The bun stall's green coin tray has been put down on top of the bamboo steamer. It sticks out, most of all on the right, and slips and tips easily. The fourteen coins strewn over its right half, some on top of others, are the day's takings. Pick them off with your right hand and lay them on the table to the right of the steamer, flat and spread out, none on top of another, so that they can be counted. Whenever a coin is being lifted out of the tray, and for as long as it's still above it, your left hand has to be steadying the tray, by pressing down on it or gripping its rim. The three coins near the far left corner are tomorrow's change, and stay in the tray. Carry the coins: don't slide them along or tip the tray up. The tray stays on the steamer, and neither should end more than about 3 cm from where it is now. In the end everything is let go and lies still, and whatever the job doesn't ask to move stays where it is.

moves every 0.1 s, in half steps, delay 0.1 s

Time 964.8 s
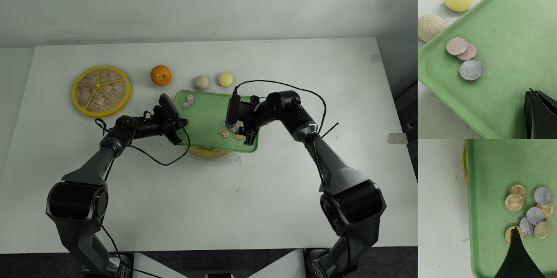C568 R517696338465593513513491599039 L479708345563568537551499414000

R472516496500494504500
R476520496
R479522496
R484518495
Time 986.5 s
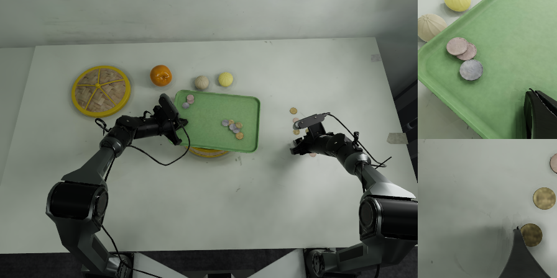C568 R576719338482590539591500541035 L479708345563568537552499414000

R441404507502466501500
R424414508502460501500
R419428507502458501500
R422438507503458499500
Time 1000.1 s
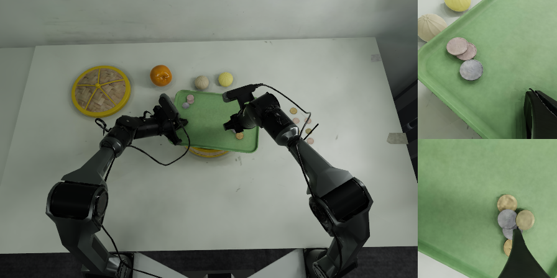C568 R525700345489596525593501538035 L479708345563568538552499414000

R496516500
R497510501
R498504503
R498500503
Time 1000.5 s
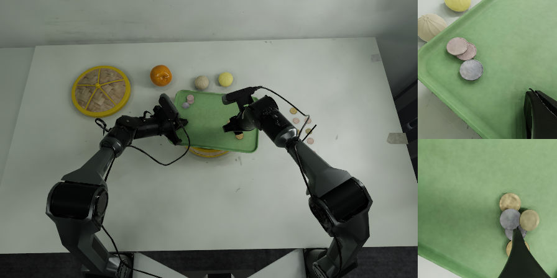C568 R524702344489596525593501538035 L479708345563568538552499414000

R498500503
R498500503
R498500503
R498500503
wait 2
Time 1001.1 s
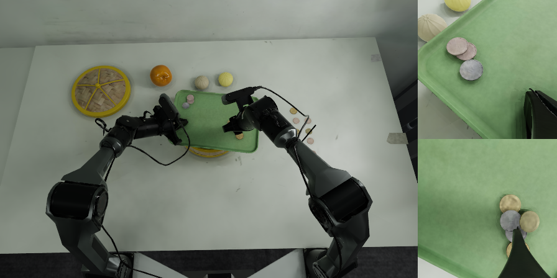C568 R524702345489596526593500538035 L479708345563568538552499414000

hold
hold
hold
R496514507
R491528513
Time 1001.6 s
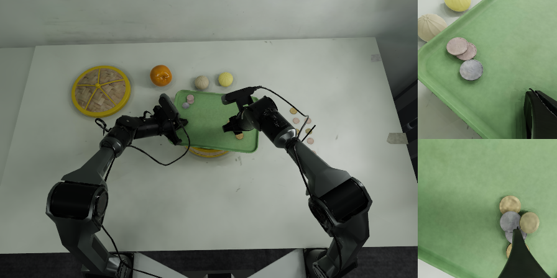C568 R524703345489596526593500538035 L479708345563568538552499414000

R491536513
R492536512
R496528507
R498522503
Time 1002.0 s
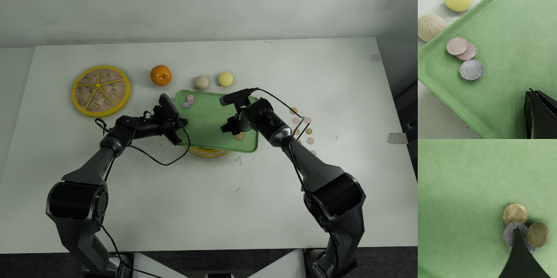C568 R523708347489596526593500538035 L479708345563568538552499414000

R500514500500502500495
R502514497497502498495
R503514495497500498495
R506514494495500497495
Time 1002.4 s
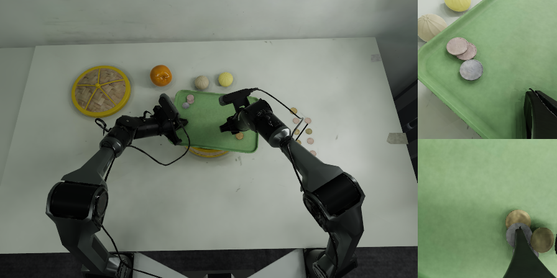C568 R522708348488595528593501537029 L479708345563568538552499414000

R506512494495500497495
R508512495495500497495
R508512495495500497495
R508512495495500497495
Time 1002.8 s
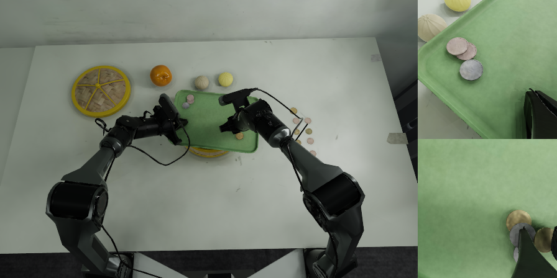C568 R522708348488595528593501537022 L479708345563568538552499414000

R506488494497500498495
R506464494497500498495
R505444496498500499495
R503428499502500501495
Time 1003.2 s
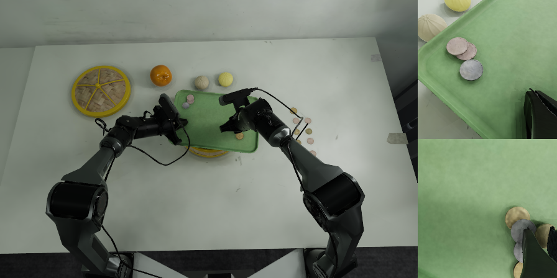C568 R523707347490596526593500537015 L479708345563568538552499414000

R502448501503500502495
R501470498503500502495
R501490498502500501495
R501498498500500500495
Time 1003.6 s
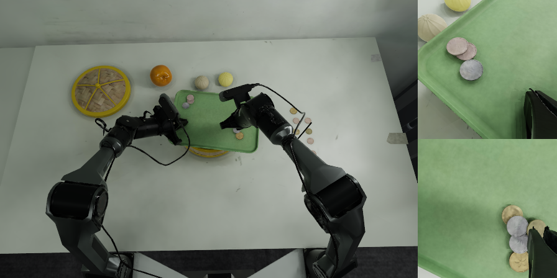C568 R523702347490596526593500537003 L479708345563568538552499414000

R501502498
hold
hold
R499496502
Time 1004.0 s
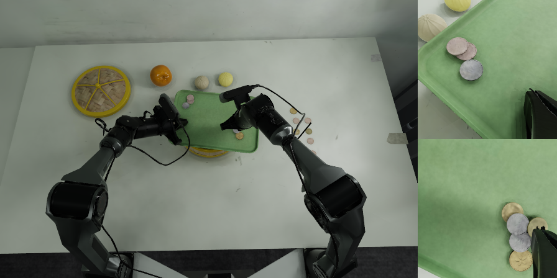C568 R523703346490596525593500537000 L479708345563568538552499414000

R501494503
R501494503
R499494502
R501494503
R501492503
R501492503
R501492503
R499494502
R501494503
R501494503
R499494502
R500480496504484498518
R502466489505468492518
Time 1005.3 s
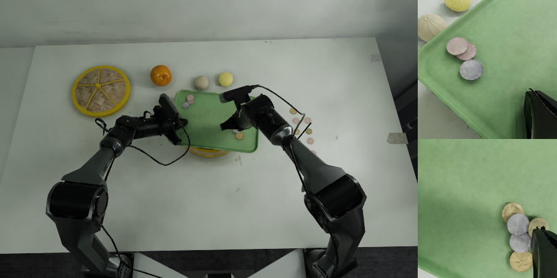C568 R523704346490596525593499538007 L479708345563568538552499414000

R500462488508458488527
R500462486508456488517
R494478491507464493514
R490490493506474494507
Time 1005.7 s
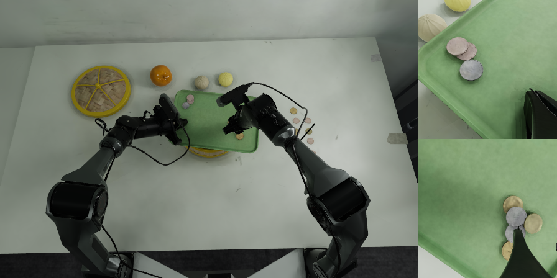C568 R522700345490596527582492557037 L479708345563568538552499414000

R489496495502484497500
R489502498503492499500
R490504501
R491510503
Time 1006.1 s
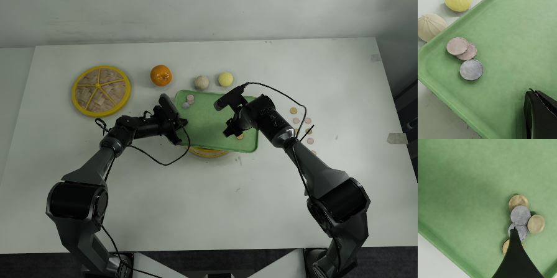C568 R521700345490596527578491562040 L479708345563568538552499414000

R491514503
R492514505
R494510501
R497504501
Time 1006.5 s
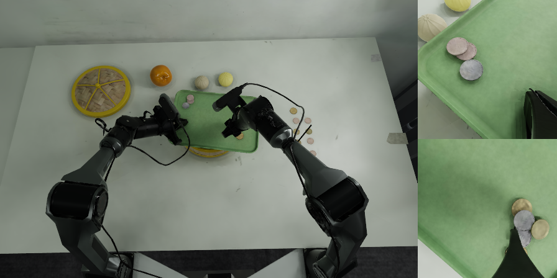C568 R520702345490596527578491562040 L479708345563568538552499414000

hold
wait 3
R509490479497512505500
R520478461495524508500
R517476466496522509500
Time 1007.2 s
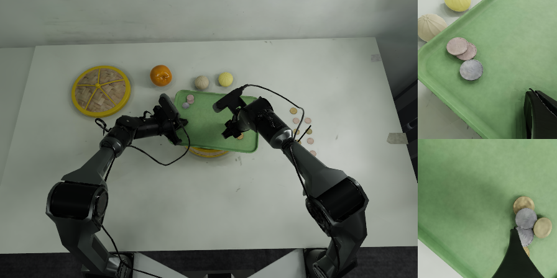C568 R522703343490596526580492559040 L479708345563568538552499414000

R517468466498524511500
R517468466496524509500
R516472465496524509500
R510488470496520509500
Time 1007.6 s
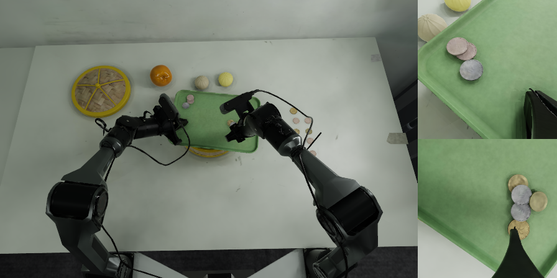C568 R525698338490596526588496548040 L479708345563568538552499414000

R506502475496518507500
R502508482497514505500
R495506492498508506500
R494504498501504506500
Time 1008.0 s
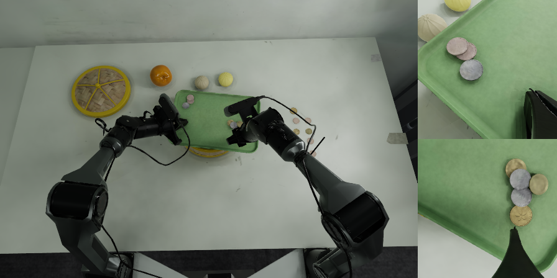C568 R526701335490596524591499541040 L479708345563568538552499414000

R492504502
R491506503
R492508502
R493506500
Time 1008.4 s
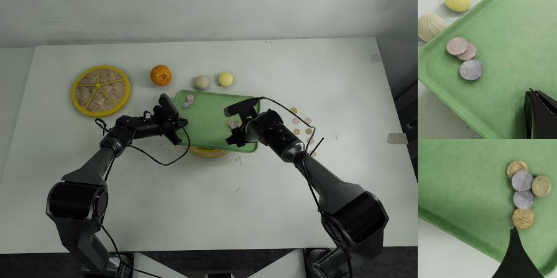C568 R526701336489596526591499541040 L479708345563568538552499414000

R494506498
R497502498
R497502498
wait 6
R497496505502484501500
R494490513503468502500
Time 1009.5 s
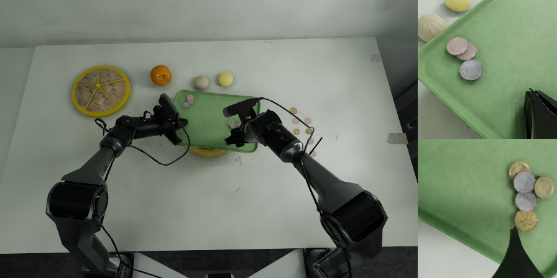C568 R525702335488596526591500542040 L479708345563568538552499414000

R493486519507454504500
R494482525507450507500
R494478527507450507500
R494476527507450507500
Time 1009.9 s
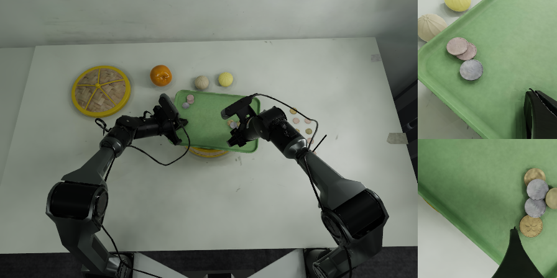C568 R522701338478595523577502564040 L479708345563568538552499414000

R495478526508450505496
R498480522507448504500
R498482518506448506500
R498482518506448506500
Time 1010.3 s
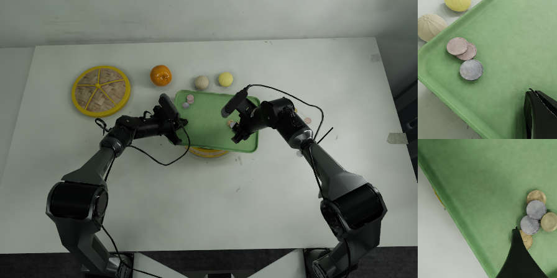C568 R520698341469593519556502583037 L479708345563568538552499414000

R497484515506452506500
R498486511504454505500
R499490509504456505500
R500492507504458505500
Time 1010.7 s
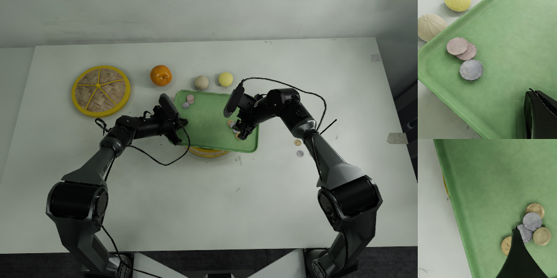C568 R518697343461591512533501595037 L479708345563568538552499414000

R500502507502468504500
R497508508503480502500
R498510506502488501500
R500508504502494501500
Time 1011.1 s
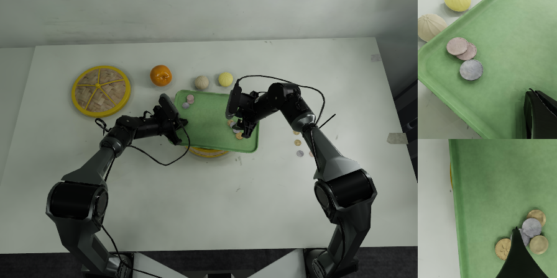C568 R517699344459591507519501598037 L479708345563568538552499414000

R500508504
R500508504
R499512502
R500510500
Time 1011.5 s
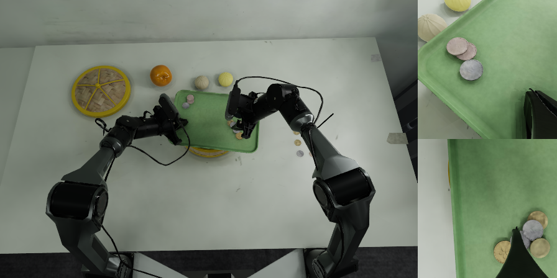C568 R517701344459591508519500598037 L479708345563568538552499414000

R500504500
hold
hold
hold
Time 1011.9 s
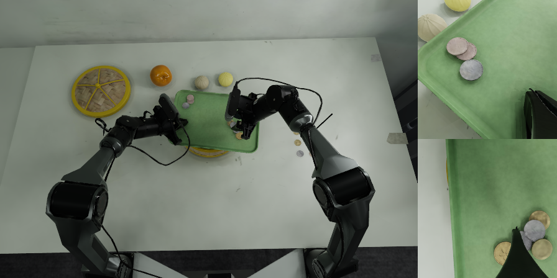C568 R517702344459591508519500598037 L479708345563568538552499414000

R496512507499498502495
R491528511499498502495
R491536513
R492532512
R496524507
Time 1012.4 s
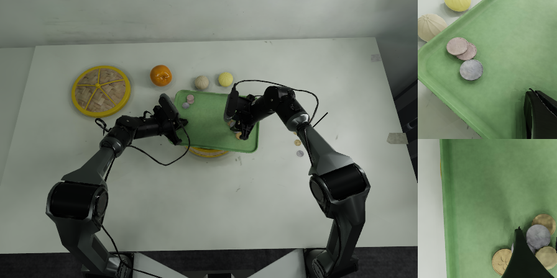C568 R516707346458591507518501598032 L479708345563568538552499414000

R498520503
R502512501502500501495
R502506501500500500495
R501504498500500500495
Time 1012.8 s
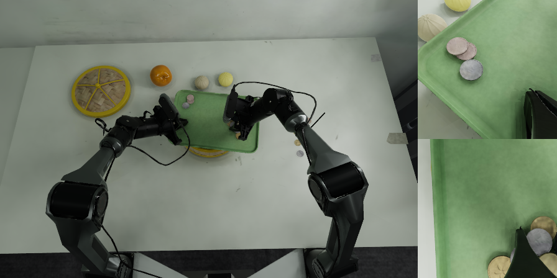C568 R515709346457590508518500598028 L479708345563568538552499414000

R502504497498500499495
R504502498498500499495
R504502498499498497495
R504502498499498497495
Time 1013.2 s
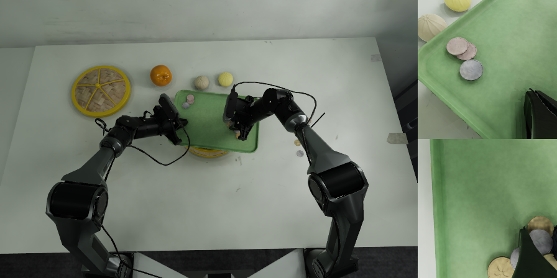C568 R515709346457590508519500598023 L479708345563568538552499414000

R504502498498500499495
R504478498501498498508
R502454497
R502434497503498499500
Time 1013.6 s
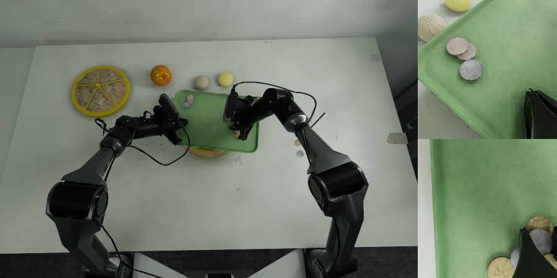C568 R515708347457590508518500598023 L479708345563568538552499414000

R502422497504498500500
R502446497
R503474495501500498500
R505496496
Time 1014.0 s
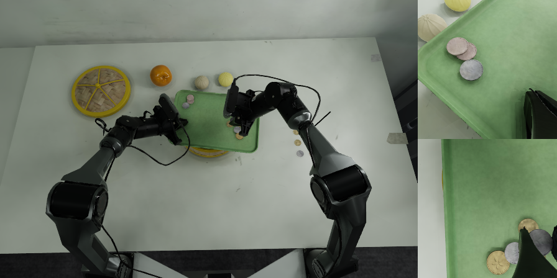C568 R515701346457590509518499598023 L479708345563568538552499414000

R505504496498500496500
R505508496
R505508496
R505508496
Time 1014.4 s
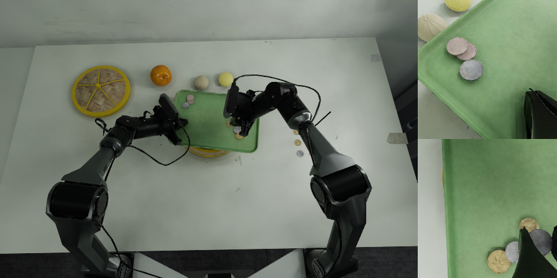C568 R515701346457590508518500598023 L479708345563568538552499414000

R504506498
R504504498
R503502499
hold
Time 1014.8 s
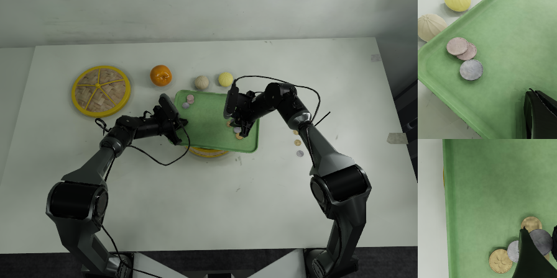C568 R515702346457590508518500598023 L479708345563568538552499414000

hold
hold
hold
hold
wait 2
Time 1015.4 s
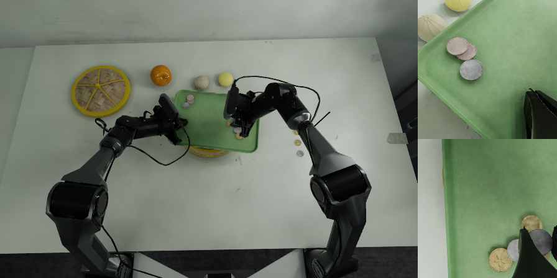C568 R516702346458590508518500598023 L479708345563568538552499414000

R524496511499508502500
R547494523499516502500
R568492532500522500500
R582490539500526500500
R587486539500528500500
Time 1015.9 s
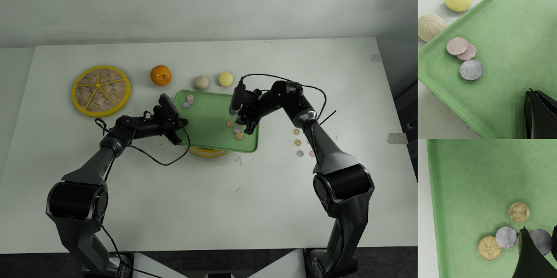C568 R523702350459591510526501596023 L479708345563568538552499414000

R587482539502528501500
R587484539502528501500
R585486541502528501500
R584496543504530500500
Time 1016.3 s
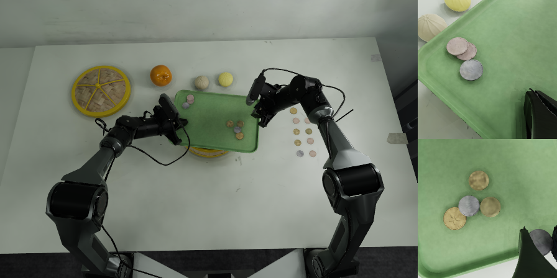C568 R537702357461591516541502591023 L479708345563568538552499414000

R583506541504530500500
R578526541503530499500
R576542537500530500500
R571558534500530500500
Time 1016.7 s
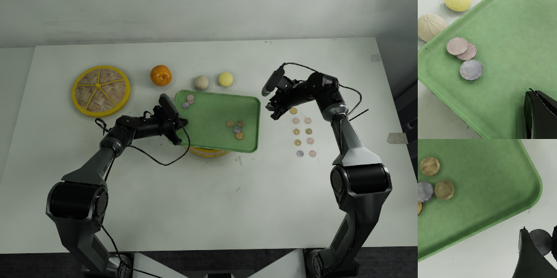C568 R549704363464590523555500584023 L479708345563568538552499414000

R568564532500530500500
R560560529502528501500
R554556527502526501500
R543552523502522501500
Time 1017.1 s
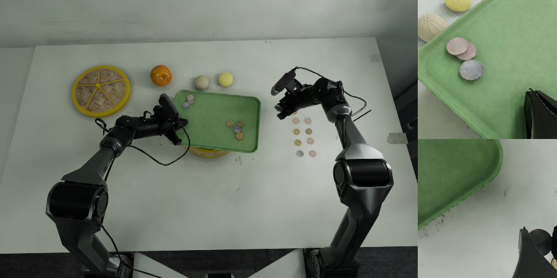C568 R559715367469591528566500575023 L479708345563568538552499414000

R533550519501518503500
R521548511501512503500
R516546508501508503500
R511536505
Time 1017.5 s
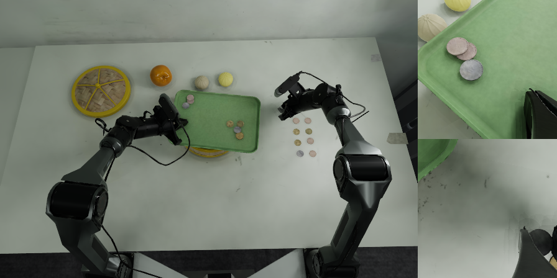C568 R563723369471591529571500570023 L479708345563568538552499414000

R509528504
R509516504502502501514
R509508504502502501512
R508504503502502501505
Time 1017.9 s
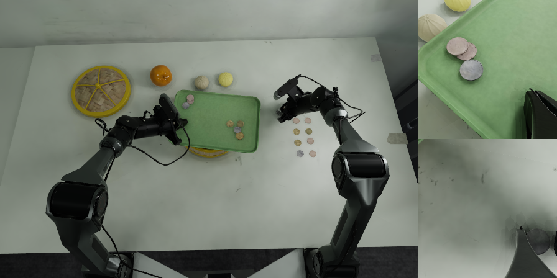C568 R563726369471591529571500570035 L479708345563568538552499414000

R508500503
R508500503
R508500503
R507468500
R506434499
R486398484499512502500
R471374472498524499500
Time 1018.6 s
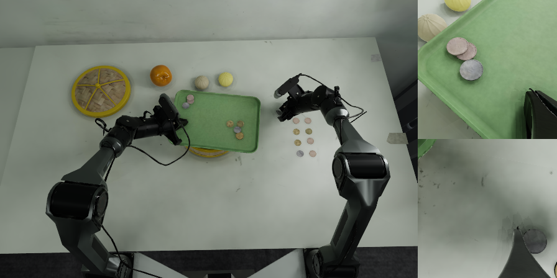C568 R563720369471591530573501568035 L479708345563568538552499414000

R452384460495532497500
R438402453494534498500
R438428448492534497500
R441444448492532497500
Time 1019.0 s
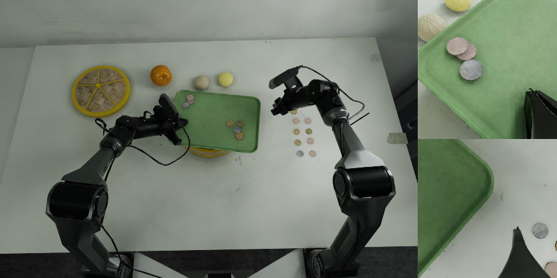C568 R553703363478592532584501555035 L479708345563568538552499414000

R444460447492532497500
R442468446492532497500
R440478445492530497500
R440484445494530498500
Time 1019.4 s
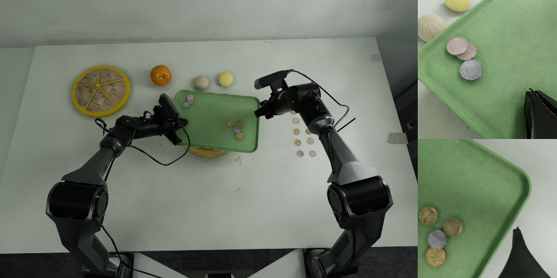C568 R543698355485594531592502539035 L479708345563568538552499414000

R440486445494530498500
R440488445494530498500
R444488447495528497500
R451488454495526497500
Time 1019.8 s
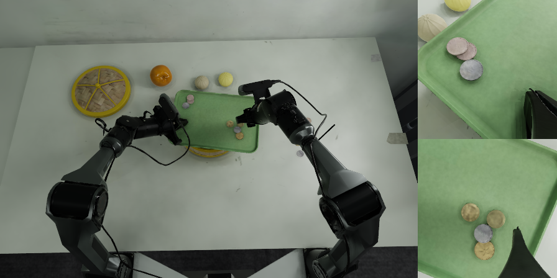C568 R532697346492596528597501525035 L479708345563568538552499414000

R467488469497520498500
R477498480498516499500
R482510488501510498500
R485518490499508497500
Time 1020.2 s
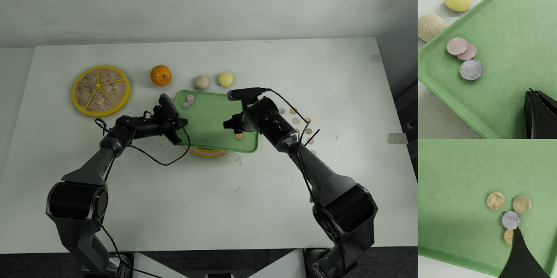C568 R526696341495596528599501515035 L479708345563568538552499414000

R487520491499506497500
R492516495
R496516500
R498518503
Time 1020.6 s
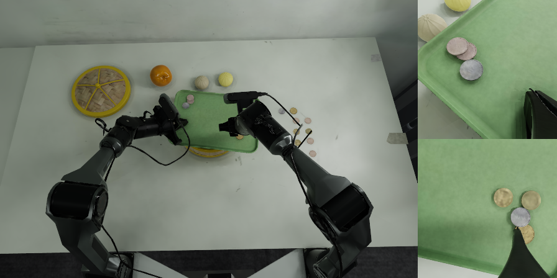C568 R524699340497596527599500512035 L479708345563568538552499414000

R498520503
R498522503
R496520502
R499514502
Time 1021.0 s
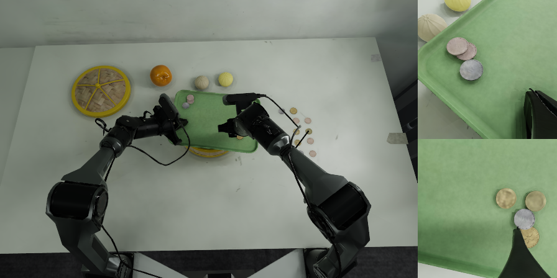C568 R524701340497596527599500512035 L479708345563568538552499414000

R501508503
R502506501
R502504501
R502504501
R502504501
R502504501
R501504503
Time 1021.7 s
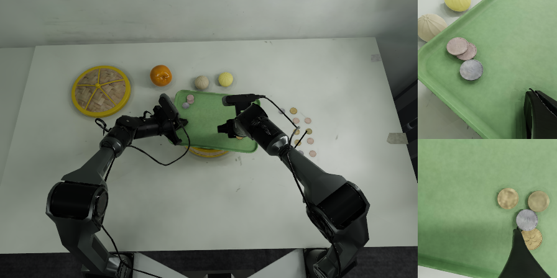C568 R524702340497596527599500512035 L479708345563568538552499414000

hold
hold
hold
R496514509
R494530517
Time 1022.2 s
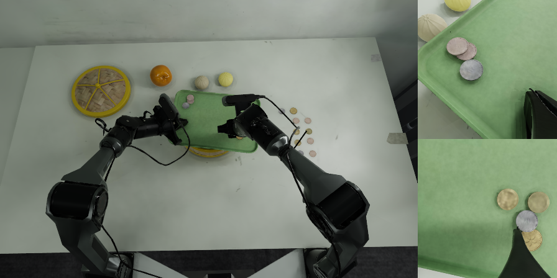C568 R524703340497596528599499513035 L479708345563568538552499414000

R494536517
R495534516
R498526511
R501522506
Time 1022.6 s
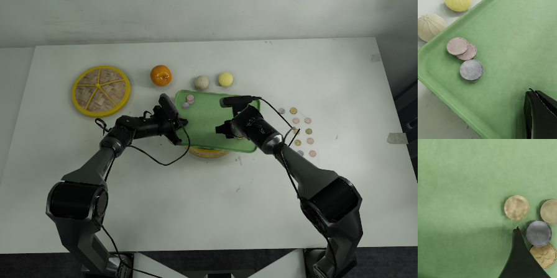C568 R522709342497596528599499513035 L479708345563568538552499414000

R503512502500500500495
R504508500500500500495
R506508499498500499495
R507508497498502499495
